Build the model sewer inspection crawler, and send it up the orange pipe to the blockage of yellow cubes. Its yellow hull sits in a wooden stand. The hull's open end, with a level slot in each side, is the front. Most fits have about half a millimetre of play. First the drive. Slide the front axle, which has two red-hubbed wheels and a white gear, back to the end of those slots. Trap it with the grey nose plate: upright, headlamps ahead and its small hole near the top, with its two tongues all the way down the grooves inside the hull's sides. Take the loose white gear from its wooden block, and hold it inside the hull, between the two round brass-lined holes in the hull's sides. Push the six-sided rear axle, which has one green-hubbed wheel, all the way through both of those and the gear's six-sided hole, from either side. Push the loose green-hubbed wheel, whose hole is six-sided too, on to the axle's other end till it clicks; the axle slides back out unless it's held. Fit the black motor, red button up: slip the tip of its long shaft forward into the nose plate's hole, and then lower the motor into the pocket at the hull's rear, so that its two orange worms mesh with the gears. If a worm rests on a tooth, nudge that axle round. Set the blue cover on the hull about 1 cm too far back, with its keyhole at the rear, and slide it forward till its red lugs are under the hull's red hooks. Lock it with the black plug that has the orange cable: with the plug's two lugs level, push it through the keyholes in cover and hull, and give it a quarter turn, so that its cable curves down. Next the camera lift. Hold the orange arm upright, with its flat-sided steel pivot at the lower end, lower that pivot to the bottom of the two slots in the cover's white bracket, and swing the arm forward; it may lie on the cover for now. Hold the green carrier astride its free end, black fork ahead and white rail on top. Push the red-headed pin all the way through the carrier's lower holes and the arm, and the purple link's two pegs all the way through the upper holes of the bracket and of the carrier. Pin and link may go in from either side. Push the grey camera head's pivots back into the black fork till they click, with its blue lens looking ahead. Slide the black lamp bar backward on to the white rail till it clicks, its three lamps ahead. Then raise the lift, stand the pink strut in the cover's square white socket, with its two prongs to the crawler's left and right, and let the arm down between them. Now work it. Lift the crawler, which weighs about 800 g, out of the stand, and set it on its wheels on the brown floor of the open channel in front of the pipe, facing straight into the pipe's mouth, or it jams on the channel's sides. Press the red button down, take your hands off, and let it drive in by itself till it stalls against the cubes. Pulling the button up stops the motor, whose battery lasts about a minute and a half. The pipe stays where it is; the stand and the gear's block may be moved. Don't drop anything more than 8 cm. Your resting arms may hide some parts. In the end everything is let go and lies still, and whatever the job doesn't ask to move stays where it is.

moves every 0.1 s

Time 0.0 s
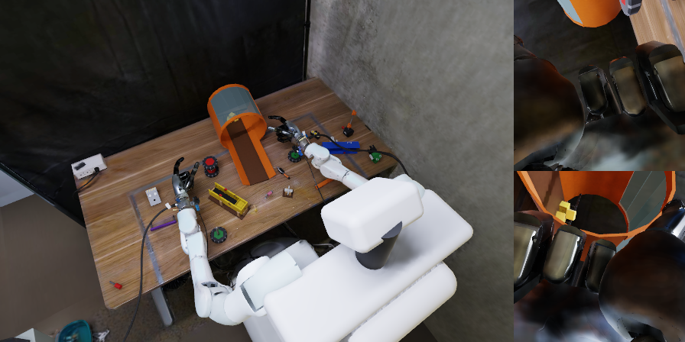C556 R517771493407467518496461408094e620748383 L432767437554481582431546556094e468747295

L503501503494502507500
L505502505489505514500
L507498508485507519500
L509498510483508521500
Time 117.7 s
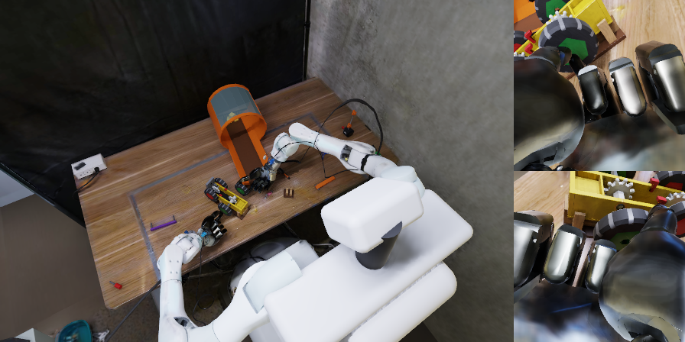C556 R486794419407523471471406519068e597725412 L463794392556499583517598490000e454727265

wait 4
L502500502
L503500505
L503499505
L503498506
L504498507
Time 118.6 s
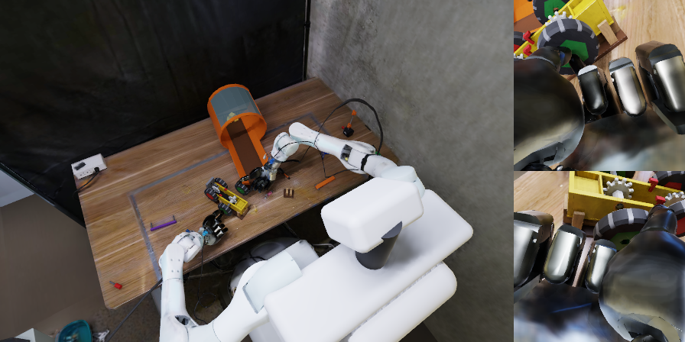C556 R486794420407523471471406519068e597724412 L464794393556499583517598489000e454728266

L505498507
L504498507
L505498507
L504498506
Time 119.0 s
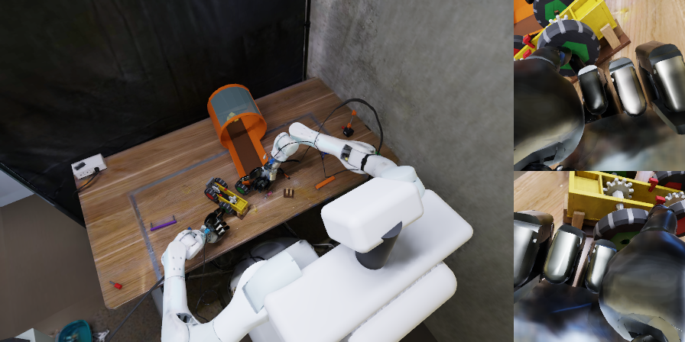C556 R486794420407523471471406519068e597724412 L466794396556499583517598489000e454730267

L504498506
L504498506
L504498505
L503498505
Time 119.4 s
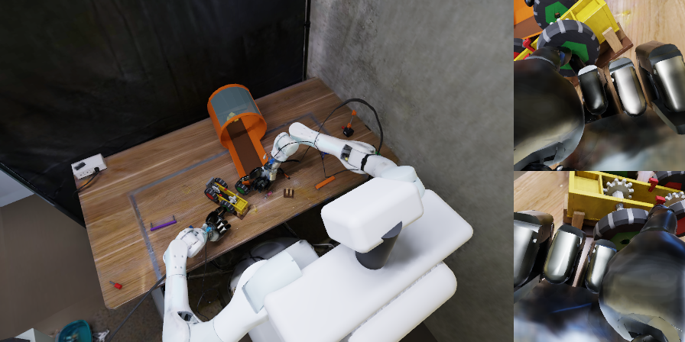C556 R486794420407523471471406519068e597724412 L467794397556499583517598489000e454731269

L502498504
L502498504
L501498502
L501498501
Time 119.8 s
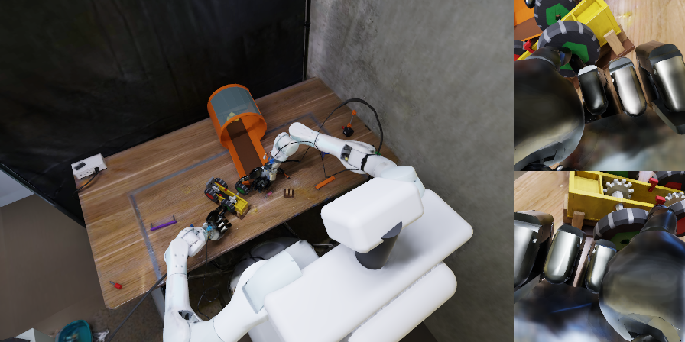C556 R486794420407523471471406519068e597724413 L467794398556499583517598489000e455731269

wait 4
R499499499497501495490
R499499499494501491490
R496497499493500490490
R495497500493500490490e466473509
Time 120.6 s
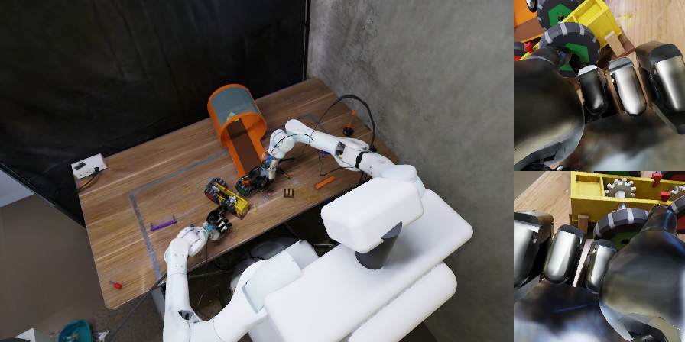C556 R486793419410531470461412528068e589720414 L468793398556499583517598490000e455731269

R494497500493500490490e460470507
R498500504495500488490
R497499502498500493490
R494498498
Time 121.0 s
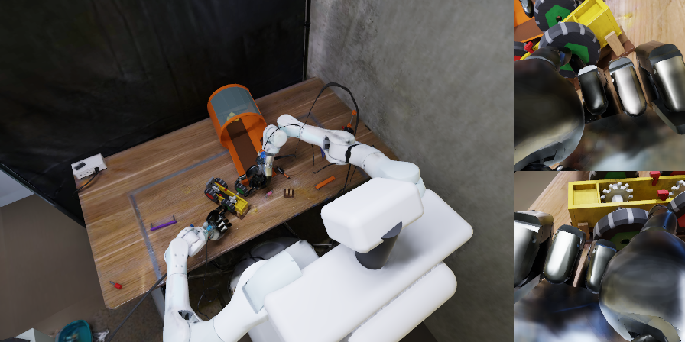C556 R484793419413538468452419533068e577712415 L467793398556499583517598490000e455731269

R496500496e497493502
R497500495e498492503
R501502498
R500501498e498494502
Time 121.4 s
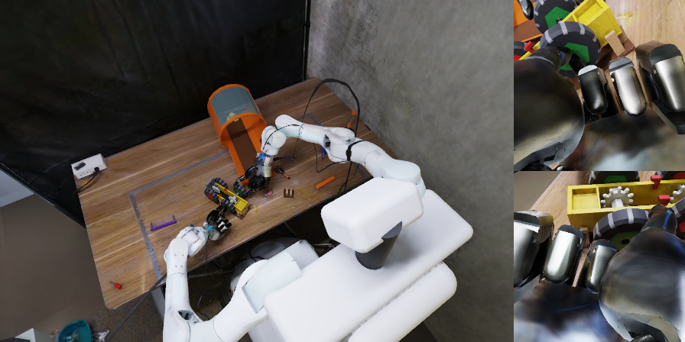C556 R483793417413538468452419533068e578711416 L467793398556499583517598489000e455731269

R497500496e498494502
R497501496
R497501496
R496500495
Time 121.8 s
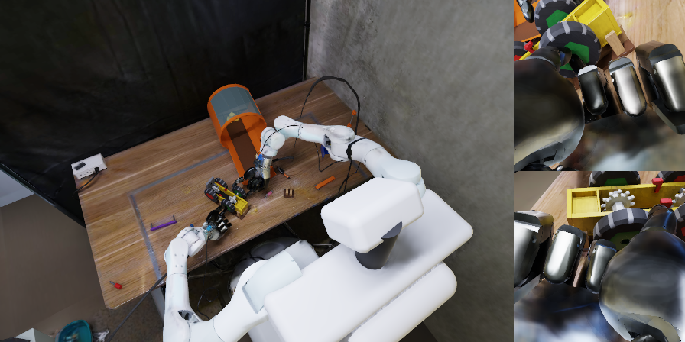C556 R482793416414539468451419533068e578709416 L467793398556499583517598489000e455731269

R496500494e498494502
R496500494e497493502 L500500501
R498500496
R497499496 L501500501
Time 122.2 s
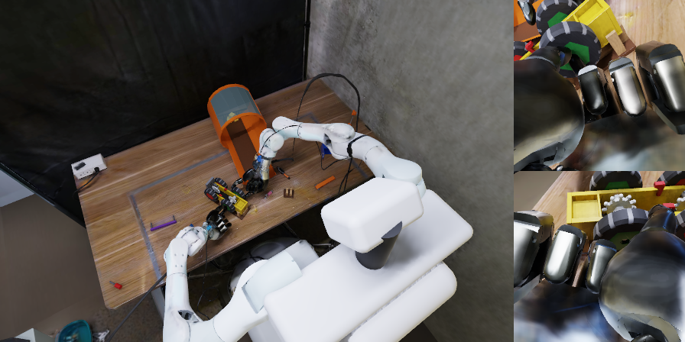C556 R481793414414539468451419533068e578708417 L467793398556499583517598490000e454731269

R497499495 L502501501
R497499495 L502501501
R496499495e496496500
R500500500 L500500500
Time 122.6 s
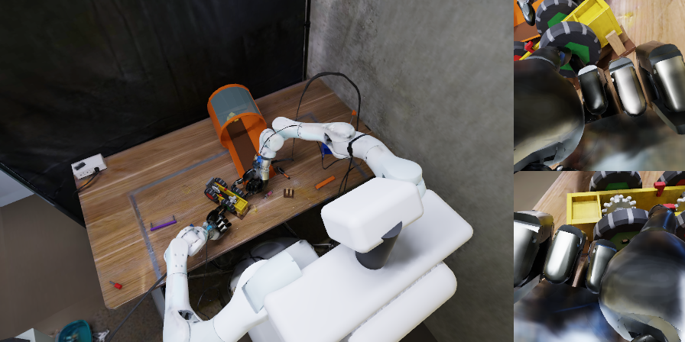C556 R481793414413539468452419533068e579707418 L467793398556499583517598490000e454731269

hold
hold
hold
hold
R500500500502500503490
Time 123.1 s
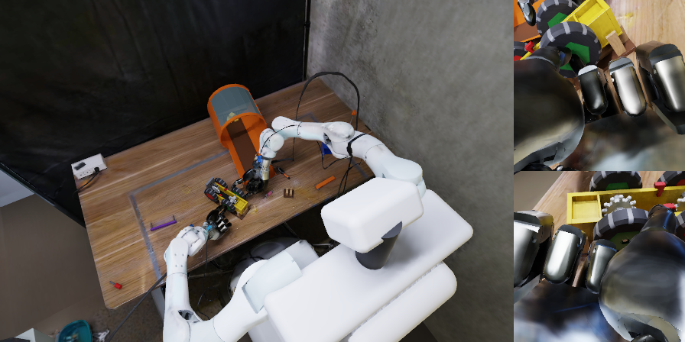C556 R481793414413538468452418532068e578707418 L467793398556499583517598490000e454731269

R501500501503500506490
R501500500501501504490
R500500499
R498500498
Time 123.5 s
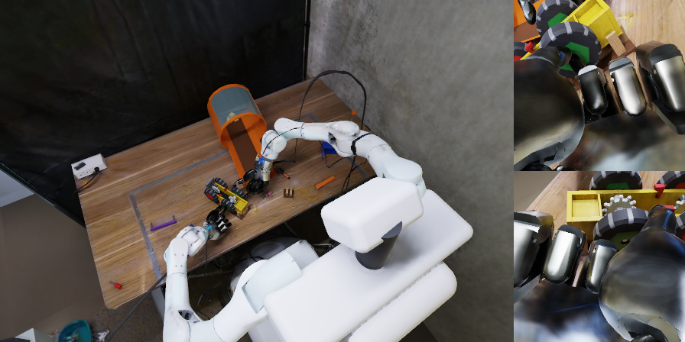C556 R481793414412535469456416531068e583707419 L467793398556499583517598490000e454731269

R498500497 L500500500
R497500495 L500500501
R496500494
R500500500 L500500500
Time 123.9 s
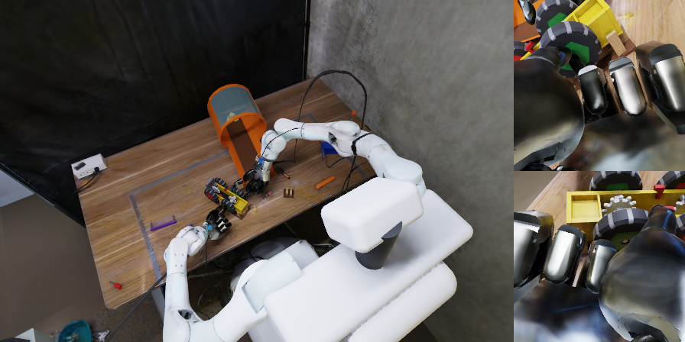C556 R481793414412535469456416531068e583707419 L467793399556499583517598489000e454731270

R500500500
hold
hold
hold
R500500500502501502490
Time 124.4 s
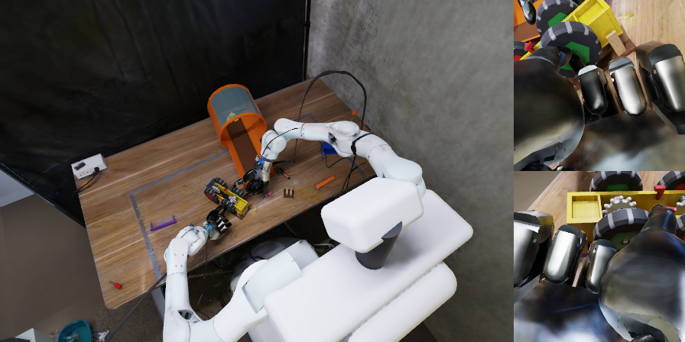C556 R481793414412535469456416531068e583707419 L467793399556499583517598490000e454731270

R500501500504501504490
R499500499503501503490 L500500501
R498500497
R498500497
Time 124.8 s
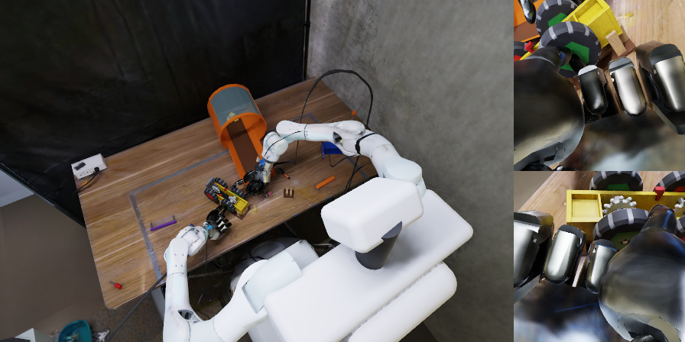C556 R481793413410534471458413528068e588707420 L467793399556499583517598489000e454731270

R497500496 L501500501
R498500497
R499500498
R499500498
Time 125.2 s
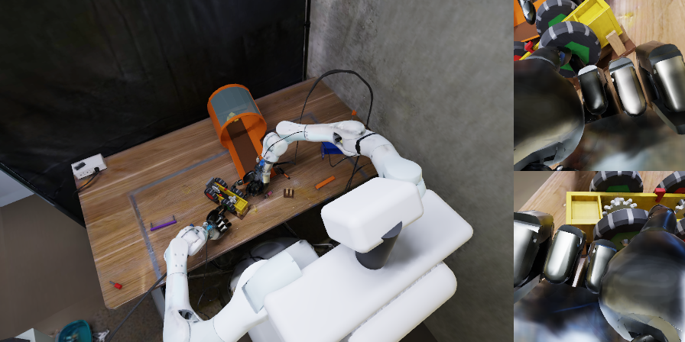C556 R480793413410534471458413528068e588707420 L467793399556499583517598489000e454731270

R499500498
R499500498
R499500498
R499500498
R499500498
R499501498503500506490
R500501498508500512490
R501501498509501514490
R501501498509501514490
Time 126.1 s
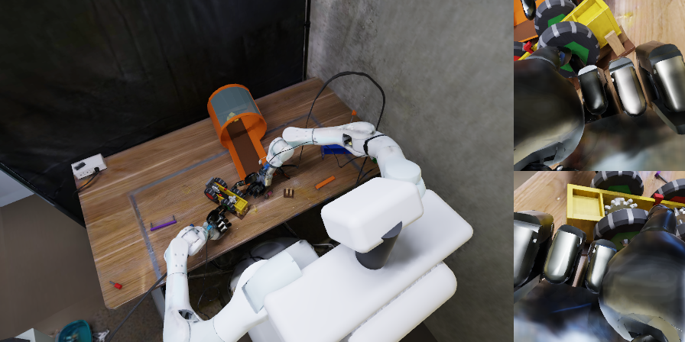C556 R480794413406523473472406517068e599710421 L467794398556499583517598489000e455731270

R501501499509501514490
R502501499510501514490 L500499502
R501501499506501508490 L500499502
L500498502
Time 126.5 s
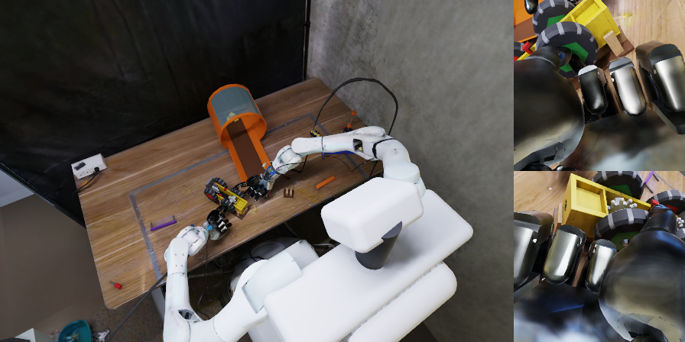C556 R481794413404512476486401508068e608713420 L468794398556500583517598489000e455731270

L499498502
L499498502
L500498502
L500498502
L499498502
L499498502
R501500499499500500520 L500498502
R501500500499500500520 L500498502
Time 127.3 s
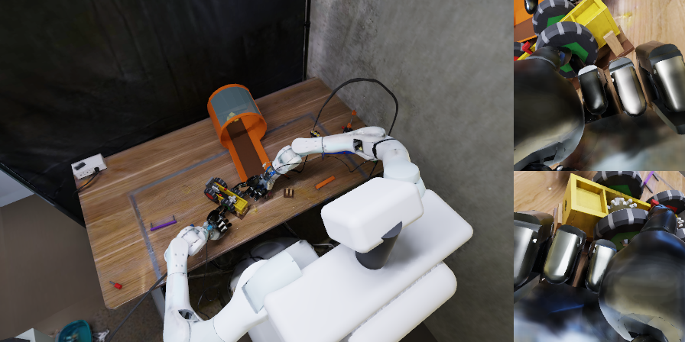C556 R481794413404512476486401508074e608713420 L468794398556500583517598489000e455731270

R501500500500500500516 L499498502
L499498502
L500498502
L500498502
L499498502
L499498502
L500498502
L500498502
L499498502
L499498502
L500498502
L500498502
L499498502
R515491504 L491498489
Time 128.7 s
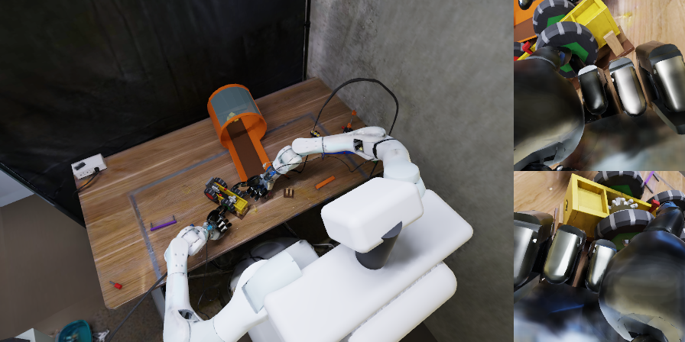C556 R482793413404512476486401508082e610712420 L467793398557499582517598490000e454731269

R530481508 L483498477
R545476518503501497472 L484502480
R552475525505501495472 L493503491
R555479532508500491489 L499501498
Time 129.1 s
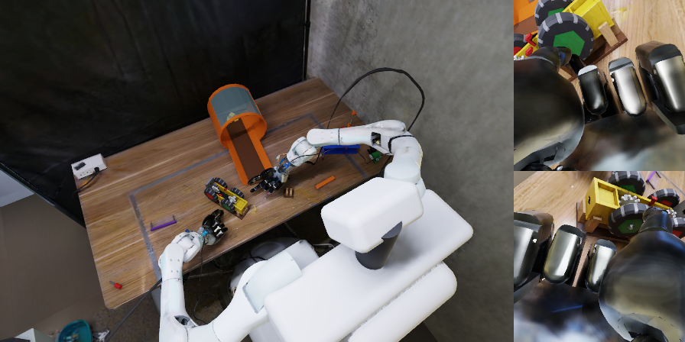C556 R499786419405518476480402503054e624704420 L464793393556499583517598490000e454728266

R555485538511501489500
R554487539513501488500
R555490538512501488500
R554491537512500488500e525484492
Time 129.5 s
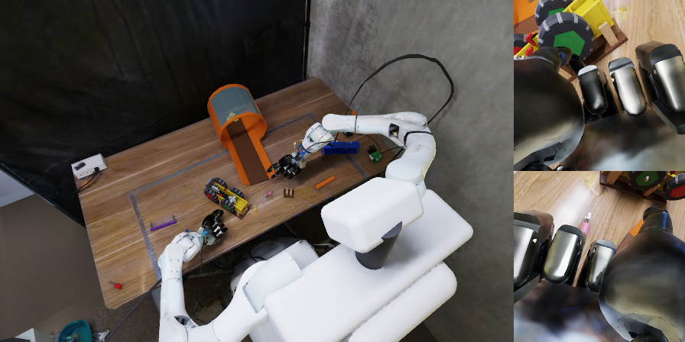C556 R519783431409536481466407490054e634695419 L463793393556499583517598490000e454728265

R555493538512500488500e523486491
R554494537512501488500
R555496536512501488500
R555496537512500488500
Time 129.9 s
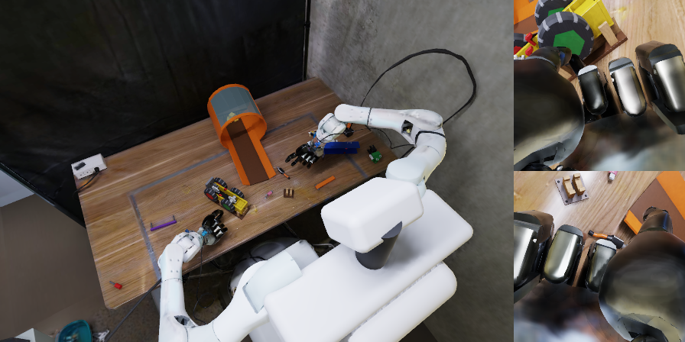C556 R544782447418556490448419473054e643689415 L463793393556499583517598490000e453728265

R555497537512500488500
R555498537512501488500
R555498536512501488500
R555500535512501487500
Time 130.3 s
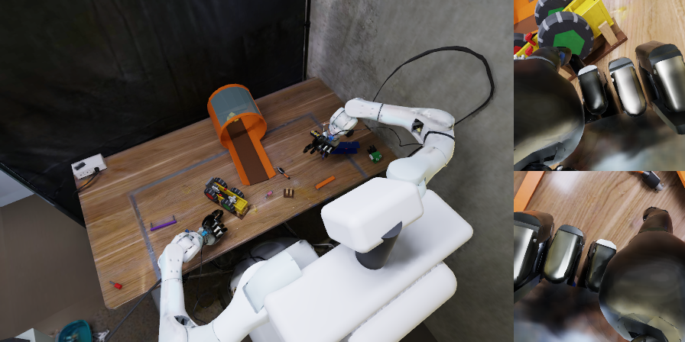C556 R566782462429571501435435461054e648686411 L463793393556499583517598490000e453728265

R555501535512501487500
R554503534511500488500
R555504533511500488500
R556506532511501487500
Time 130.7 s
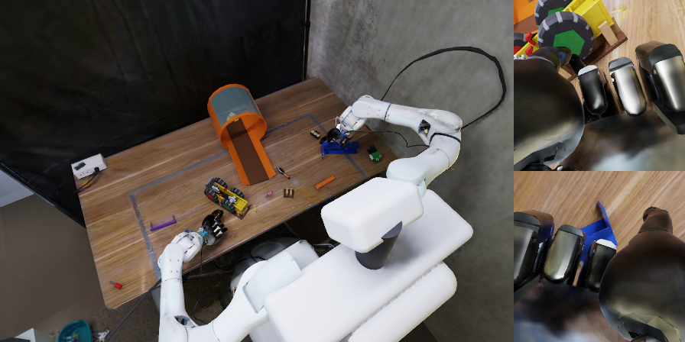C556 R585782475441579513426453452054e652684408 L463793393556499583517598490000e453728265

R557508531510501487500
R558511531510501487500
R558512531510501487500
R556514530510501488500
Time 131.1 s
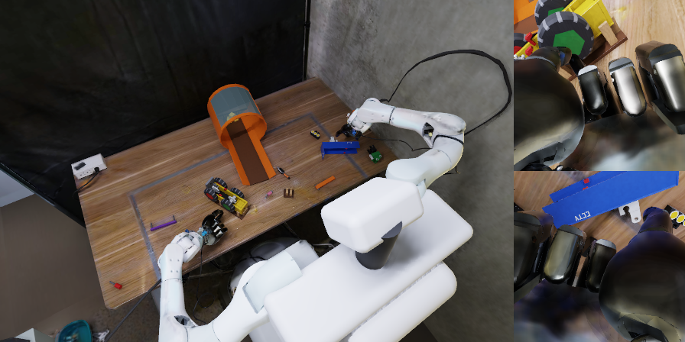C556 R610785492458586529419478446054e654685406 L463793393556499583517598490000e453728265

R556515529510502488500
R552516525509502489500
R547517523508501489500
R530523519505500492500
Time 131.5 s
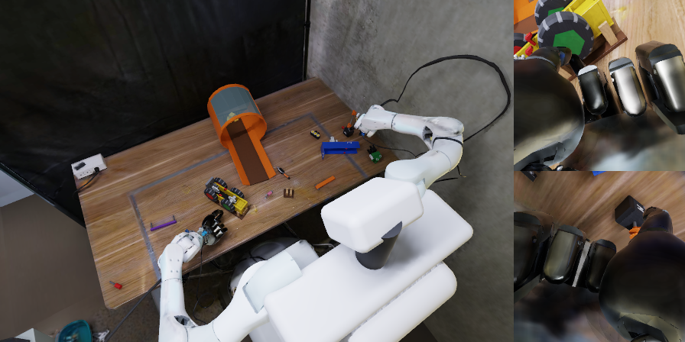C556 R629789504471586542416498445054e654688405 L463793393556499583517598490000e453728265

R515529516502500495500
R503521507
R501510500
R500503499
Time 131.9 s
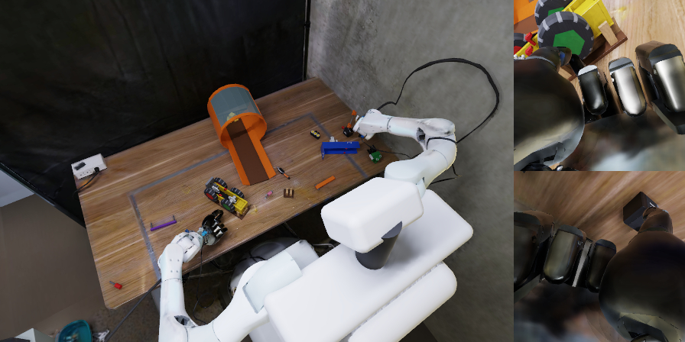C556 R631795507473587542416501445054e651691407 L463793393556499583517598490000e453728265

R501502499
R500502499
R500502499
R500502499
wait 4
R498509503
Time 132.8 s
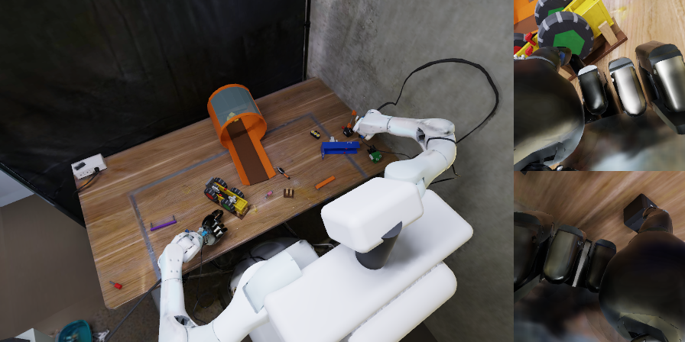C556 R631796507473587542416501445054e651692408 L463793393556499583517598490000e453728265

R497517506
R496518504
R496515503
R496512504
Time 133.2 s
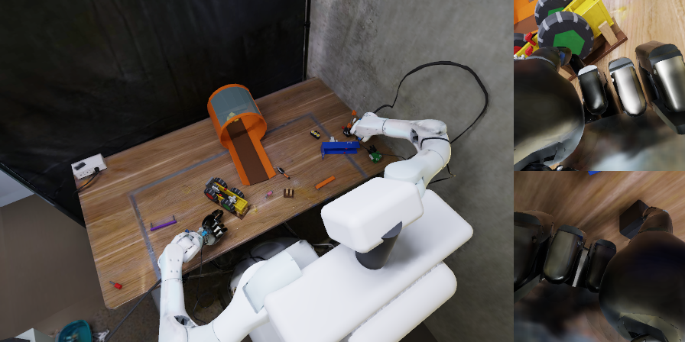C556 R630802509473587542416501445054e648695410 L463793393556499583517598490000e453728265

R497510504
R497508503
R498506502
R498506502
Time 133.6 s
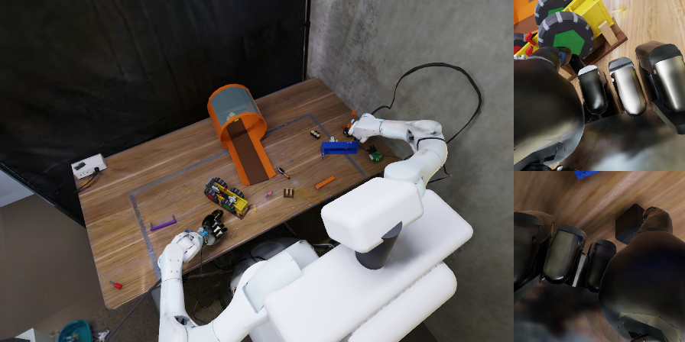C556 R629805510473587542416501445054e645697411 L463793393556499583517598490000e453728265

R498506503
R498507503
R498505502
R499503501500500501460
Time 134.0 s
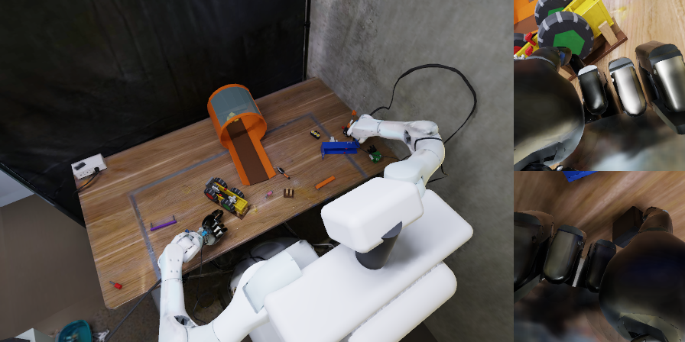C556 R628807511473587542416501445044e644698412 L463793393556499583517598490000e453728265

R499501500500500501460
R500500500500500500470
R501500500500500500469
R501500500500500500469
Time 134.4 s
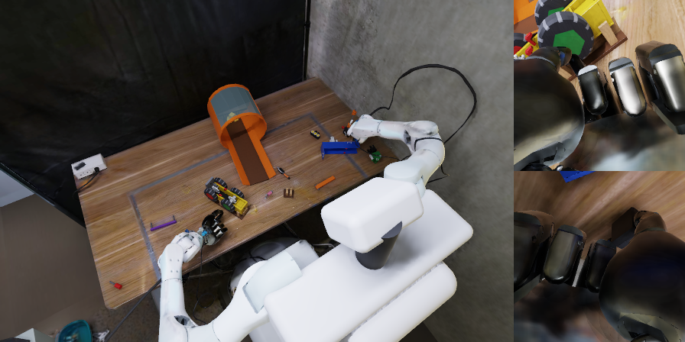C556 R628807511473586542416500445034e645697411 L463793393556499583517598490000e453728265

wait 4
R498482497499498501490
R495464495498496501490
R483458491497486505490
R470463486495477508490
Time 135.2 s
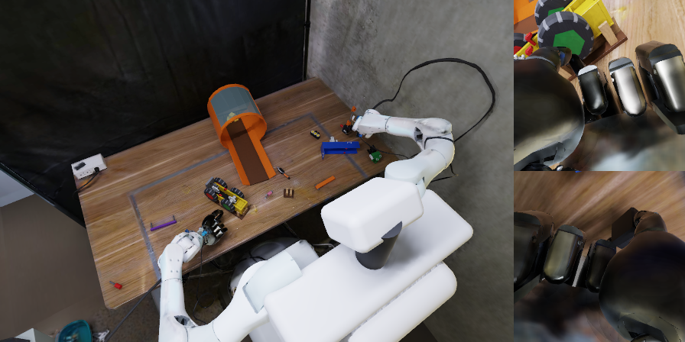C556 R623797507464587532426494433034e651691408 L463793393556499583517598490000e453728265

R475476483495480508490
R483484487497486506490
R481484490498486507490
R476479491498484508490e506471493
